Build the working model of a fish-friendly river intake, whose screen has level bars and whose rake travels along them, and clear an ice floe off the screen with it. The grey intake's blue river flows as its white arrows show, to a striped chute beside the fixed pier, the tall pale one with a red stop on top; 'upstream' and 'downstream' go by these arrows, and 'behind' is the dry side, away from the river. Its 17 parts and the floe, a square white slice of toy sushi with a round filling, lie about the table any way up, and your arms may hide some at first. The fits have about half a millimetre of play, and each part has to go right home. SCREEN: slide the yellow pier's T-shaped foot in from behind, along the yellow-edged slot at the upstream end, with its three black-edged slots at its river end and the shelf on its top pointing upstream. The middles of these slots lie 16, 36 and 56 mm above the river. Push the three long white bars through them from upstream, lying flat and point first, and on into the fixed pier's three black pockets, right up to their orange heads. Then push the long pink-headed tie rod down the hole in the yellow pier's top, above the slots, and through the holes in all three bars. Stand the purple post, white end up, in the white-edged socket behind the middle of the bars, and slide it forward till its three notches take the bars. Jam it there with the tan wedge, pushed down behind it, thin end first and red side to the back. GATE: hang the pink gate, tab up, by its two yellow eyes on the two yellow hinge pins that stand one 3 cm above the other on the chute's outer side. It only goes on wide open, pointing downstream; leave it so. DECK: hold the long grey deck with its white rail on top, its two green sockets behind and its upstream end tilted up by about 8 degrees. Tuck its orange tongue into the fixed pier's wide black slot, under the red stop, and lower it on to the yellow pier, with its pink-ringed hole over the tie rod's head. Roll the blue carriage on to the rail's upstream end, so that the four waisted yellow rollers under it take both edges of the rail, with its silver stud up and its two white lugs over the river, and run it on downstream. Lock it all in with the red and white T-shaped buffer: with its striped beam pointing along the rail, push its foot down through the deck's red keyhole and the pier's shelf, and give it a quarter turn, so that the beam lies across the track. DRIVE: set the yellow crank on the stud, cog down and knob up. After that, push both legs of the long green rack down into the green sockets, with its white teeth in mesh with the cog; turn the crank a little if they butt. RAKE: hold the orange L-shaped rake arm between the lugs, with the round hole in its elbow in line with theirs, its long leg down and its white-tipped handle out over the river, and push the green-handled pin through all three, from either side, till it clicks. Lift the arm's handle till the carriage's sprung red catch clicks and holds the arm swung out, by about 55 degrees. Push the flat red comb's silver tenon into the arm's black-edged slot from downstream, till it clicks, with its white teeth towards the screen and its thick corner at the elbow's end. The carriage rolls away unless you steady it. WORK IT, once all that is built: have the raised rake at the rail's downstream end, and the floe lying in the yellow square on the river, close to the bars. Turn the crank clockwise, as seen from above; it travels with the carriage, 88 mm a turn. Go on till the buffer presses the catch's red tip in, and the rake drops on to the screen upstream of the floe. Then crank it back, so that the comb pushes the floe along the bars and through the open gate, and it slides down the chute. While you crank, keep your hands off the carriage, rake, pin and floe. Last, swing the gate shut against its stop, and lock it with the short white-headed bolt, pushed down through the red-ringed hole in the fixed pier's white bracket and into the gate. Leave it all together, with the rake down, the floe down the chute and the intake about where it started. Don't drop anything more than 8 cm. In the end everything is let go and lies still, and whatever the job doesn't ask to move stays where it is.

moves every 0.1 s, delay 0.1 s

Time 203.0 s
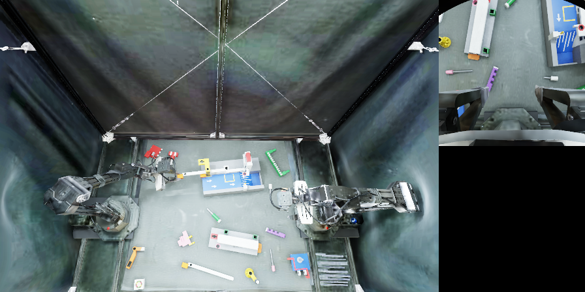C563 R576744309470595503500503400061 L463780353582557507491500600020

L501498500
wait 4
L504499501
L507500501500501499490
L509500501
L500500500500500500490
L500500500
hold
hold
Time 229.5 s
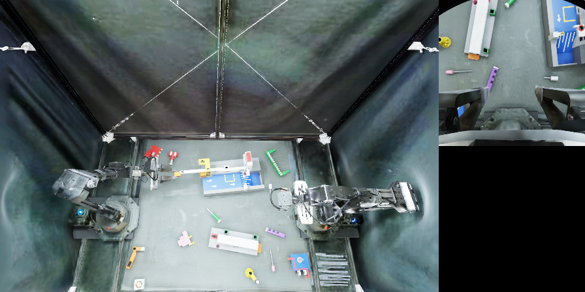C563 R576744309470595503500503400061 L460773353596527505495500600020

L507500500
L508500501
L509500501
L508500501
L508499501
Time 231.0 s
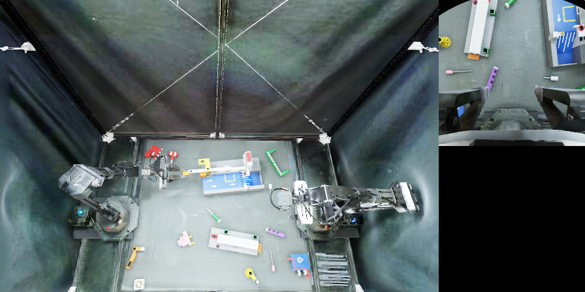C563 R576744309470595503500503400061 L469774354596527505495501600020

L509499501
L509499501
L509499501
L510499502
L509499502
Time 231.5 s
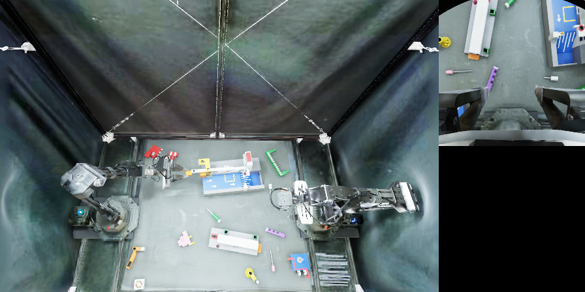C563 R576744309470595503500503400061 L473774355596527505495501600020

L509499501
L509499501
L510499501
L507498501
L507499501
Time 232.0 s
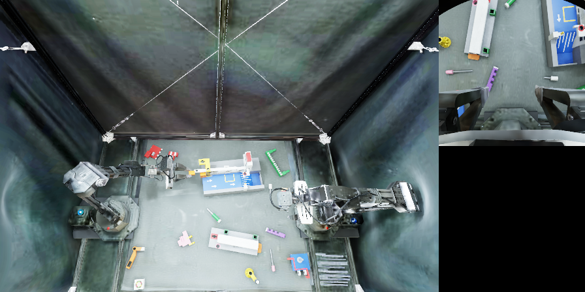C563 R576744309470595503500503400061 L476774355596527505495501600020

L508499501
L510498501
L507499501
L508499501
L508499501
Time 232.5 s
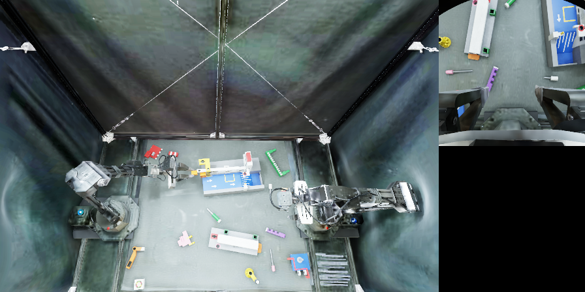C563 R576744309470595503500503400061 L479774355596527505495501600020

L509498501
L507498502
L505498501
L502498501
hold
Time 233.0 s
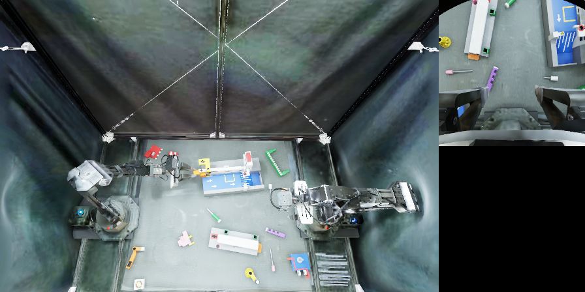C563 R576744309470595503500503400061 L481774356596527505495500600020

L501498500
L501498500
L501498500
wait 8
L503500501501499499490
L505500500501499498490
L506501500
L500500500500500500490
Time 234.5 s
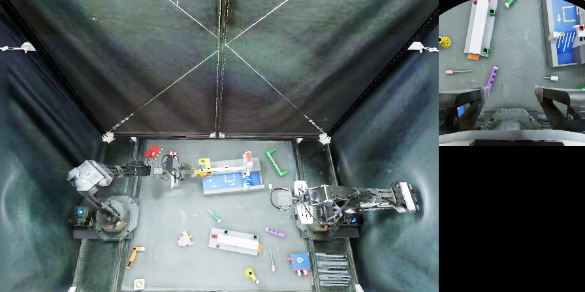C563 R576744309470595503500503400061 L482774356596527506495498600020

L500500500
hold
hold
hold
L499500499
L499501498
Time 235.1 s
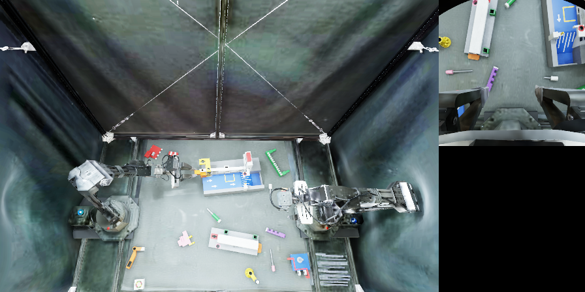C563 R576744309470595503500503400061 L482774356596527506495498600020

L499502497
L499502497
L499502497
L499502498
L499502497
L499502498
L499502497
L499502497
L499502498
L500502498
L500501498
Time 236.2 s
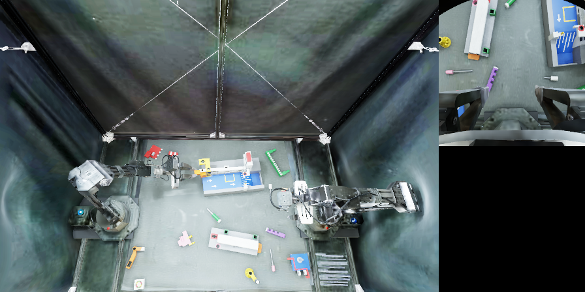C563 R576744309470595503500503400061 L482774356596526506494498600020

L500502498
L500503498
L500503499
L500504499
L500504499
L500504500
L500504499
L500504500
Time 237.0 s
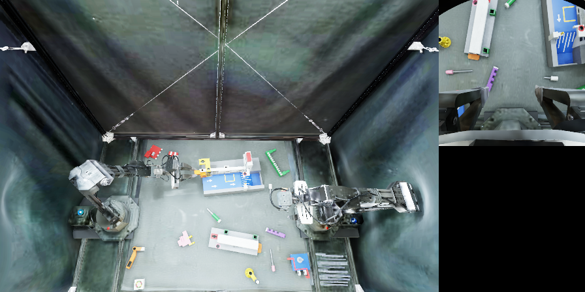C563 R576744309470595503500503400061 L482774356596526506494497600020

L500504500
L500504499
L500504499
L500503499
L500503499
L500502499
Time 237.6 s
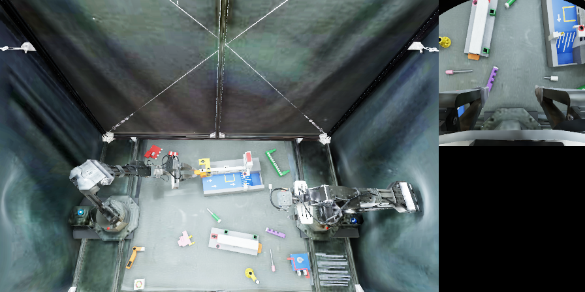C563 R576744309470595503500503400061 L482774356596526506494498600020

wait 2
L501501499500499500490
hold
L501501499
L501500500500498500490
L501500500
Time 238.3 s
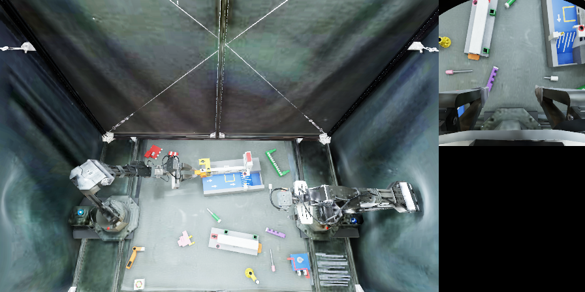C563 R576744309470595503500503400061 L483774356596526507494498600020

L501498500
hold
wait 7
L503499501
L506499502
L508499501500499500490
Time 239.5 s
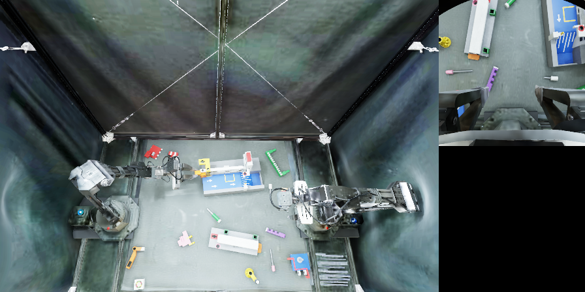C563 R576744309470595503500503400061 L483775356596526508492498600020

L510499502
L511500501
L511500502
L512500502
L512500502
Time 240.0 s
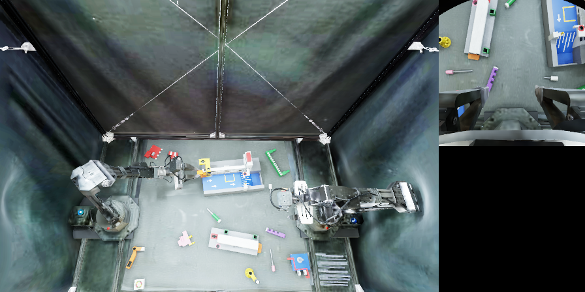C563 R576744309470595503500503400061 L486774356596526509491498600019

L512499502
L511499502
L512499501
L512499502
L509499502
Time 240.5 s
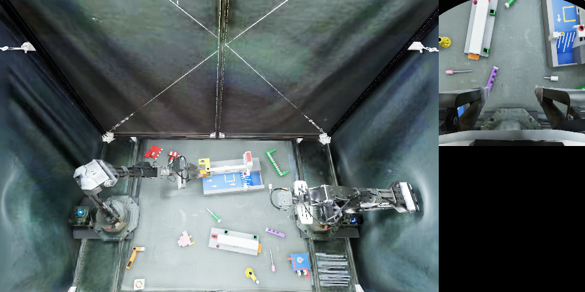C563 R576744309470595503500503400061 L489775356596527509491498600019

L500500500
L500500500
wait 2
L501500500500500500514
L501500500500500500510
L501500500500500500508
L499500504
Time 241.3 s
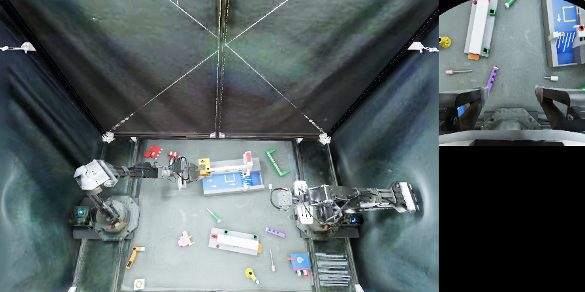C563 R576744309470595503500503400061 L490775355596527508492498600029

L499501504
L499500504
R494504494501493497495 L488497502
R488509490503487494495 L478494501
R478517478506477490488 L479483501
R473521470509471487490 L485473500
R472526462511466487484 L494473506504497503500
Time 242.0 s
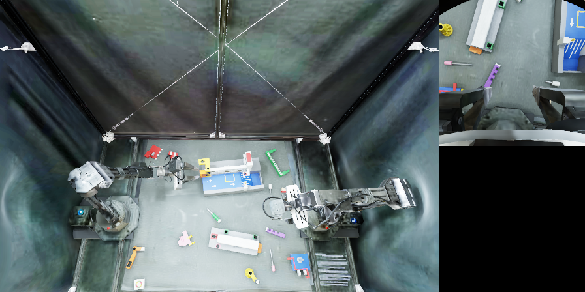C563 R571749305479598503518507402052 L485772355596527508492499600029

R475529459511466487489 L500476511507493506500
R480531455511465488488 L504476516509489508500
R483533453512465488492 L506474515510488509500
R489535451512465489495 L503471514509486510500
R493537450512465489500 L501469512508485511500
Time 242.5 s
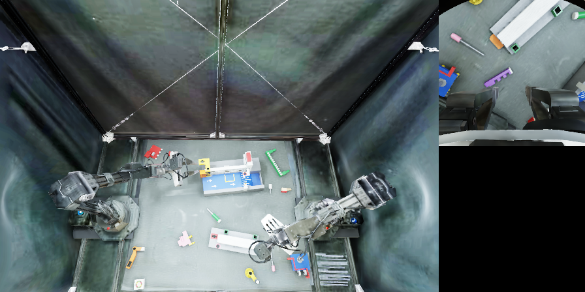C563 R562763287496599515567513427035 L484764359590537524480487597029

R499539450512465490500 L495469504505485511500
R504540450512465490500 L492470498503486512500
R510541451512465491500 L487473488499489512500
R514542452512465491500 L483475481497491513500
R516536460511470493500 L478478470493493514500
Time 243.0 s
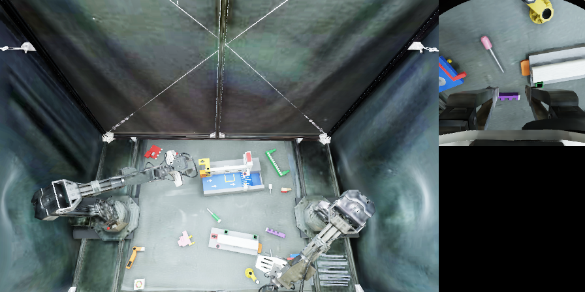C563 R563782266501594534596508475034 L480755359574553542466475591029

R516531467509475494500 L476480464491496515500
R512521477507482496500 L471482454489500516500
R509514483505486497500 L467484449487502516500
R504505491502492499500 L461484444486506517500
R501498495500496500500 L458484441486509518500
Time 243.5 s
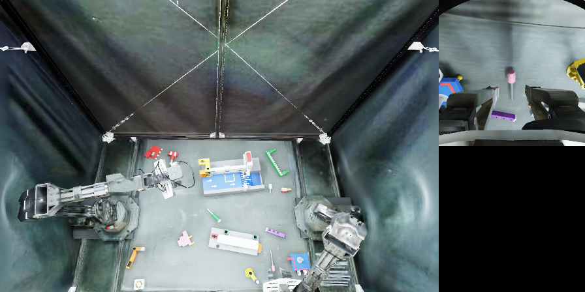C563 R569795255497589545600501506034 L468750340556576533470481594029

R499494497 L454483441486512517500
R499494497 L452483442487514517500
R499494498 L453484450488515515500
R499494498 L456485457490515514500
R500495498 L466487469493511510500
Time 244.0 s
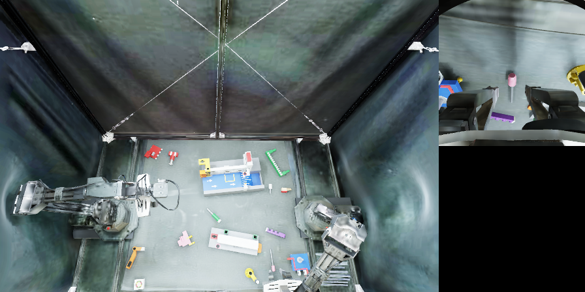C563 R569796254496589546600500508034 L448745316538592507493495600029

R499495498 L475490478495509508500
R500496498 L487493488497505504500
R500496499 L496494496
R500498500 L501495499
L502496500
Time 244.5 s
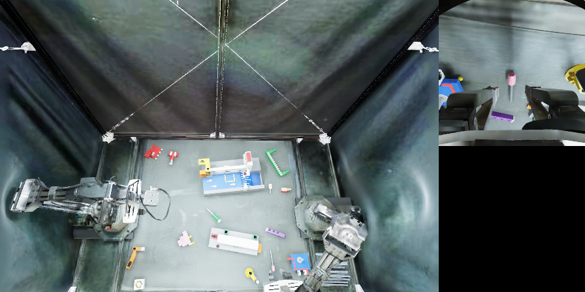C563 R569795254495589545600501509034 L439743309530595498503501600029

L502496500
L502496500
L502497500
L502499501
hold
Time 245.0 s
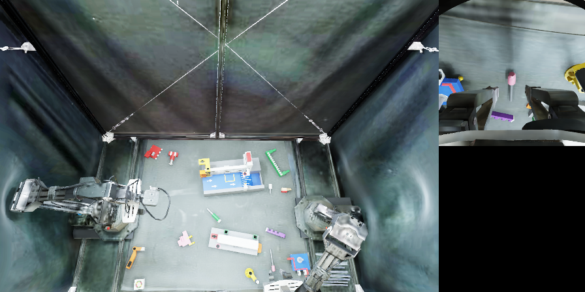C563 R569795254495589545600501509034 L439741309530595498503501600029

hold
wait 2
R500502502
R500505504
R500506506
R500508508
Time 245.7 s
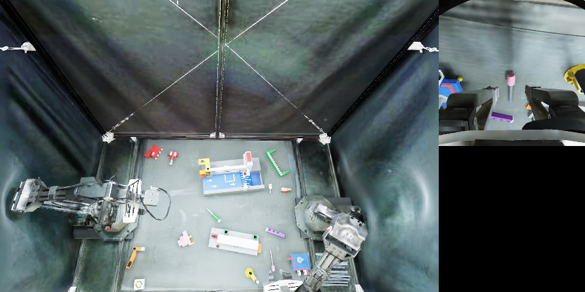C563 R569795254495590544600501509034 L440741309530595498503501600029

R500509509
R500507508
R501507509
R501508509
R500509510
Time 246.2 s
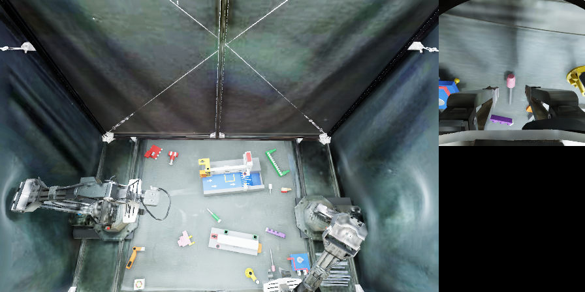C563 R568797255494590544600502510034 L440741309530595498503501600029

R500510510
R500510510
R501509509
R501510508
R502511507502502499500
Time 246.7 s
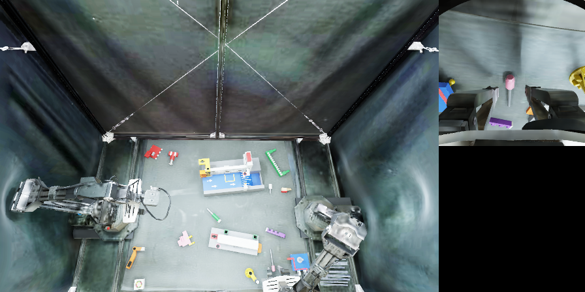C563 R568799257494590543599502510034 L440741309530595498503501600029

R502513507503502499500
R502515506503501499500
R502513506
R503513506
R503513506
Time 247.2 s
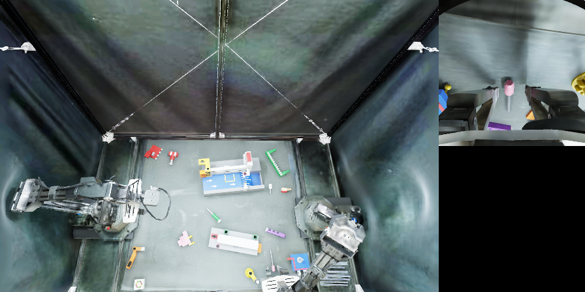C563 R568802257494590543599502510034 L440741309530595498503501600029

R503514506
R503515506
R500500500500500500500
R500500500
R501501501
R500500501
R502500504501501499500
R502499507502501499500
R502499507
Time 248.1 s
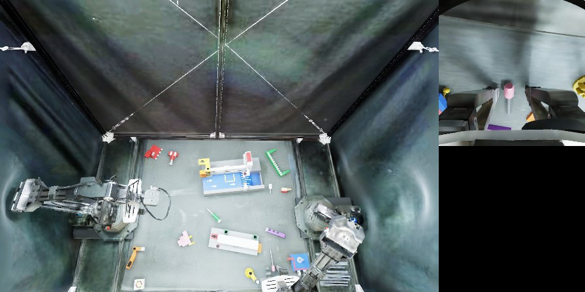C563 R568803257494590544599502510034 L440741309530595498503501600029

R502500506
R502501506
R502501506
R502500505
R501501504
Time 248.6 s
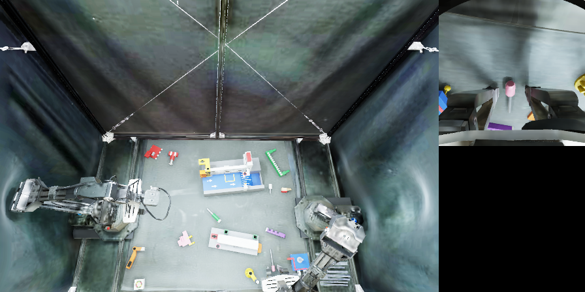C563 R568803258494589544600502510034 L440741309530595498503501600029

R500500502
hold
hold
hold
hold
R500500500500501500466
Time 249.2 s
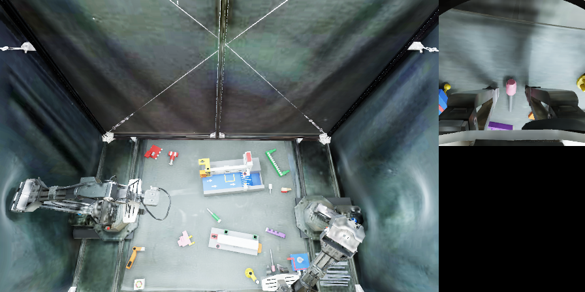C563 R568803259494589545600502509034 L440741309530595498503501600029

R500500500500501500466
R500500500500501500479
R500500500500500500489
R500500500500500500489
R500500499500500500489
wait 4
R500490500
R501479501
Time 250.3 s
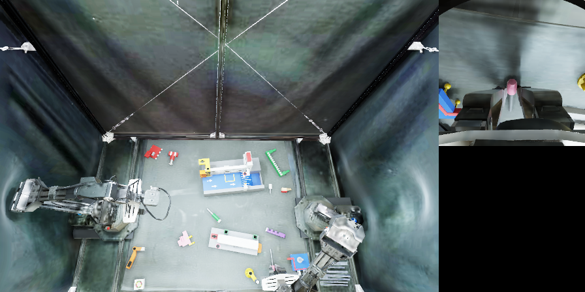C563 R568803259495589545600501509012 L440741309530595498503501600029

R498460500499501500490
R496446498
R483454502490510494490
R471469507482519487490
R458482513476525487490
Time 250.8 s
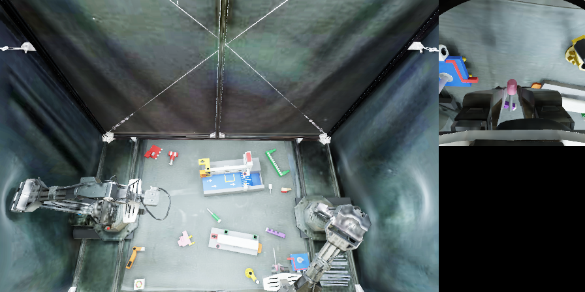C563 R567787260503591541600496503012 L440741309530595498503501600029

R453488514473526489490
R456490511475521494490
R459491509477518498490
R463492509480515500490
R463493510482514501490
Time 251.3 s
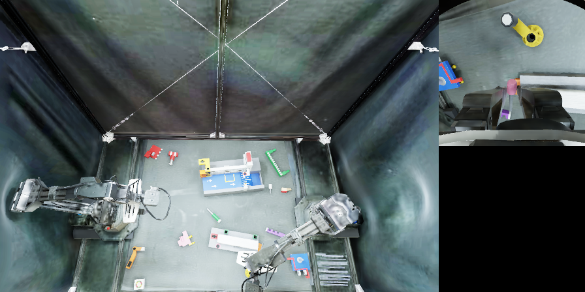C563 R550783267523597503594478475012 L440741309530595498503501600029

R463493513483513502490
R463493515484513503490
R462492518485513505490
R462491519485513506490
R461490523485513507490
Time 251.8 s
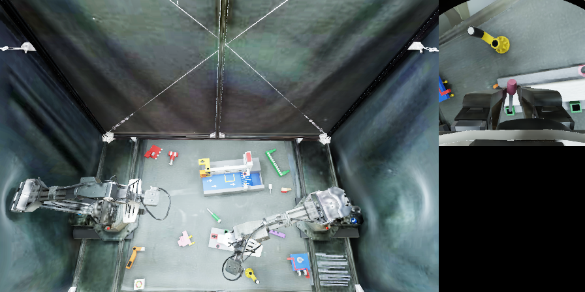C563 R536780273518595476589474462012 L440741309530595498503501600029

R460489526486513508490
R458486533486514509490
R457485538486515510490
R456482547485517513490
R454478554485518515490
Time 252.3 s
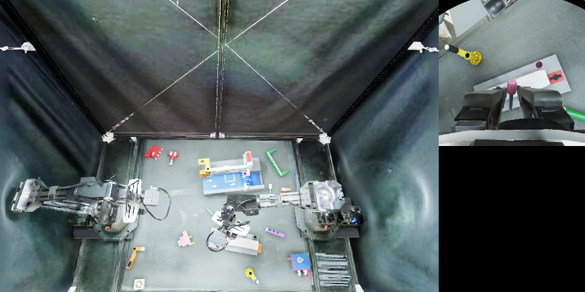C563 R520775286500589454583475450012 L440741309530595498503501600029

R456476560487518516490
R459475563488518516490
R465475565490518517490
R469474568491518517490
R474473570493517517490
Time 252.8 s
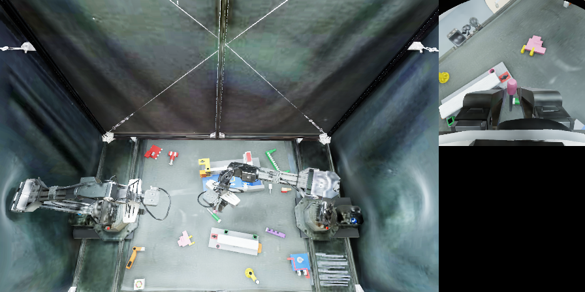C563 R504766312468576444573482434012 L440741309530595498503501600029

R477473571494517517490
R483472572496517517490
R487471573497517517490
R492473568497515516490
R495475564498514515490
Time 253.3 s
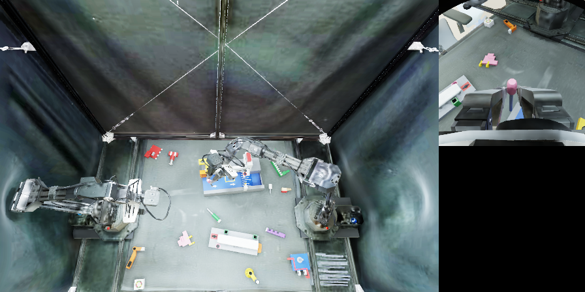C563 R497755342438562451558493419012 L440741309530595498503501600029

R498482552499511512490
R498488542499510510490
R497501524499506506490
R497512512500503503490
R498512504
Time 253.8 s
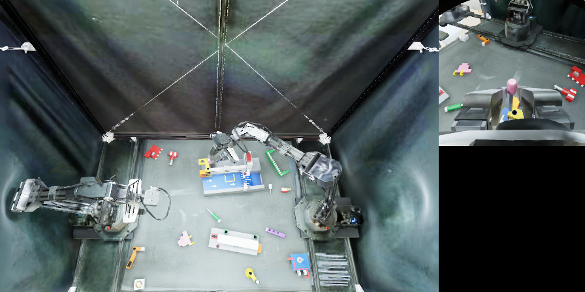C563 R497751360425552460547500412012 L440741309530595498503501600029

R498508501
R498503500
R498502500
R498502500
R498501500
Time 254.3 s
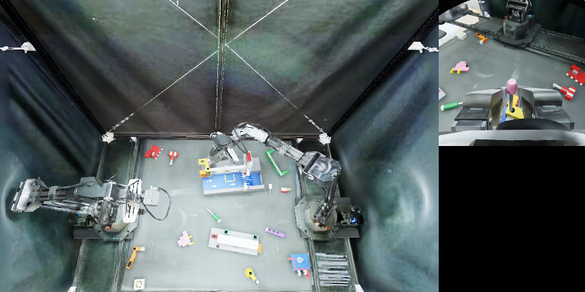C563 R496753360424552460546500411012 L440741309530595498503501600029

R498501500
hold
hold
hold
hold
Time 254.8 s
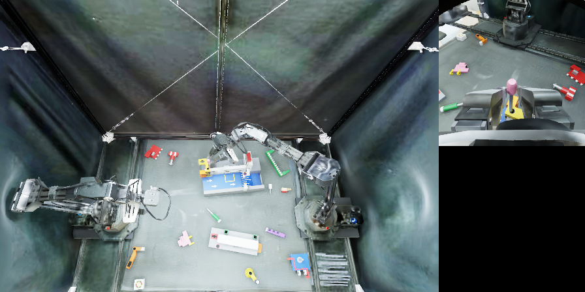C563 R496753360424551460546499411012 L440741309530595498503501600029

R499501500500500502490
R497503500501500504490
R498504500501500503490
R499505500
R499503500
R500502500
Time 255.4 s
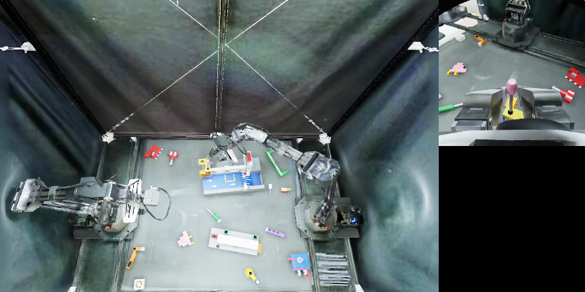C563 R495755360422549461546502411012 L440741309530595498503501600029

hold
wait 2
R500503499
R499506499
R500509499501500500490
R499507498
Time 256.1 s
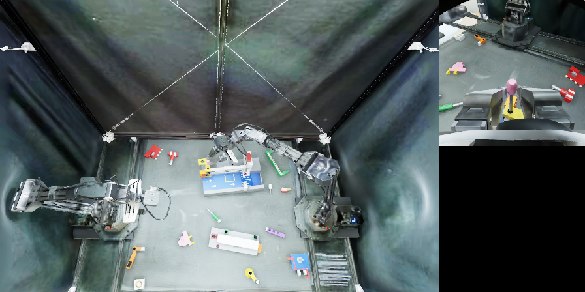C563 R495756360422549461546502411012 L440741309530595498503501600029

R499507498
R499507498
R500509499
R500507500
R500507500
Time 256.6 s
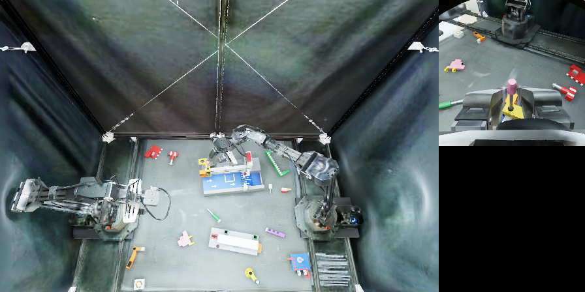C563 R495759360422549461546503411012 L440741309530595498503501600029

R500507499
R500509499
R500507500
R500508499
R500508498
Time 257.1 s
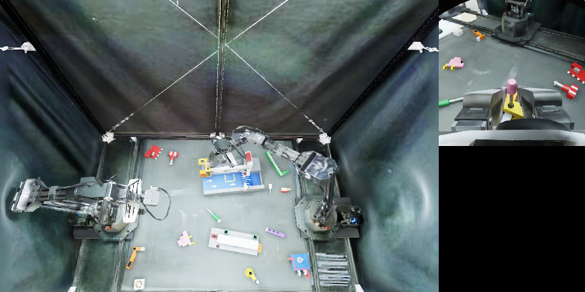C563 R495762360422549461546503411012 L440741309530595498503501600029

R500508498
R499507499
R500507499
R500508499
R500509499
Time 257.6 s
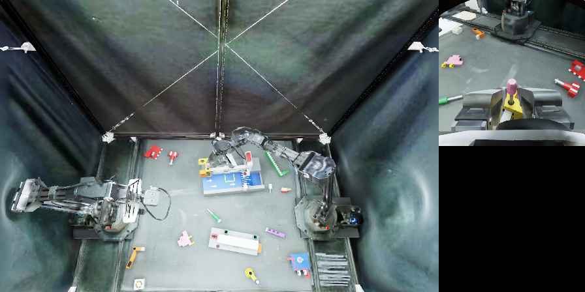C563 R495765360422549461546503411012 L440741309530595498503501600029

R500507499
R500507499
R500507499
R500509499
R500507498
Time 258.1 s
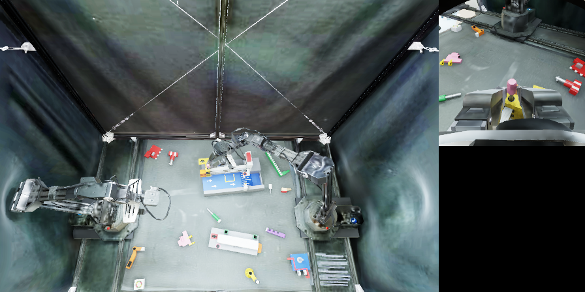C563 R495768360422549461546503411012 L440741309530595498503501600029

R500507498
R500507499
R500509498
R500507498
R500507498
